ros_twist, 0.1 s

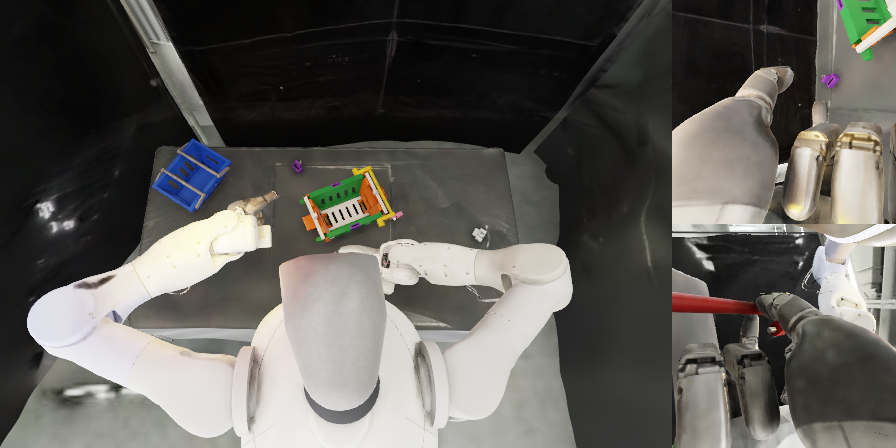R 243 30 181, -61 79 2, -59 -47 66, 7, tips -43 -85 194, -41 -99 193, -25 -77 96, -5 -80 91, 13 -87 82. L 448 159 246, 52 -72 -46, 7 57 -82, 34, tips -46 74 196, -46 119 197, -25 77 98, -4 79 93, 14 85 83. Camera 47 2 1210, 32 -1 -95, -3 -100 0

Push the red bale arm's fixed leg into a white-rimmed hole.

right_twist: {linear: {x: 0.193, y: 0.030, z: 0.085}, angular: {x: -0.58, y: -0.06, z: -0.61}}
right_gripper: {position: 0.000}
right_thumb: {thumb_x: 0.000, thumb_y: 0.000, thumb_z: 0.000}
right_index: {index_x: 0.000, index_y: 0.000, index_z: 0.000}
right_middle: {middle_x: 0.000, middle_y: 0.000, middle_z: 0.000}
right_ring: {ring_x: 0.000, ring_y: 0.000, ring_z: 0.000}
right_little: {little_x: 0.000, little_y: 0.000, little_z: 0.000}
left_twist: {linear: {x: 0.055, y: 0.008, z: 0.031}, angular: {x: -0.45, y: 0.79, z: 0.57}}
left_gripper: {position: 0.034}
left_thumb: {thumb_x: 0.000, thumb_y: 0.000, thumb_z: 0.000}
left_index: {index_x: 0.000, index_y: 0.000, index_z: 0.000}
left_middle: {middle_x: 0.000, middle_y: 0.000, middle_z: 0.000}
left_ring: {ring_x: 0.000, ring_y: 0.000, ring_z: 0.000}
left_little: {little_x: 0.000, little_y: 0.000, little_z: 0.000}
